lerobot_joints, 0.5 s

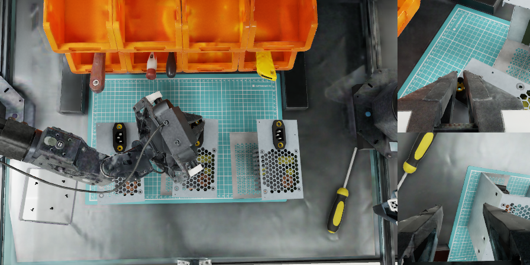R joints 66 -34 38 -16 70 -37, -193 -319 232, -15 34 -93, -25 90 37, 39. L joints -22 9 22 71 46 -94, -39 -12 173, 45 -68 -58, -87 -48 -12, 5. Camera -161 1 806, 16 -2 -99, -2 -100 2
{"right_j1.pos": 65.5, "right_j2.pos": -34.2, "right_j3.pos": 38.2, "right_j4.pos": -16.2, "right_j5.pos": 70.0, "right_j6.pos": -36.7, "right_grip.pos": 70, "left_j1.pos": -21.6, "left_j2.pos": 9.2, "left_j3.pos": 21.9, "left_j4.pos": 70.8, "left_j5.pos": 45.7, "left_j6.pos": -94.3, "left_grip.pos": 9}

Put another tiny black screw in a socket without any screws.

{"right_j1.pos": 65.5, "right_j2.pos": -34.2, "right_j3.pos": 38.2, "right_j4.pos": -16.2, "right_j5.pos": 70.0, "right_j6.pos": -36.7, "right_grip.pos": 70, "left_j1.pos": -21.7, "left_j2.pos": 9.3, "left_j3.pos": 22.6, "left_j4.pos": 71.0, "left_j5.pos": 45.6, "left_j6.pos": -94.6, "left_grip.pos": 4}
